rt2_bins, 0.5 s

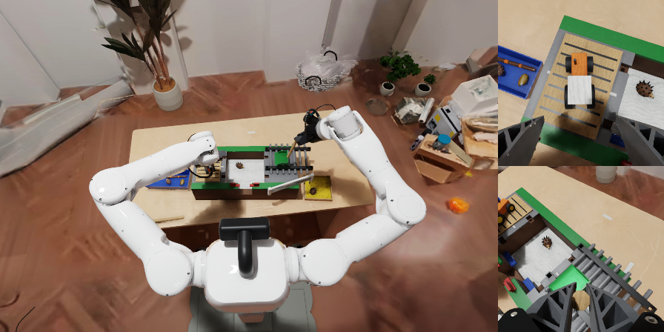R 514 -215 322, 38 49 -78, 67 -73 -13, 12. L 472 153 238, 35 11 -93, 28 -96 0, 62. Camera -173 -20 1273, 52 0 -86, -4 -100 -2

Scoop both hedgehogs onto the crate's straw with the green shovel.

0 143 174 115 128 128 128 255 128 128 128 128 128 128 66
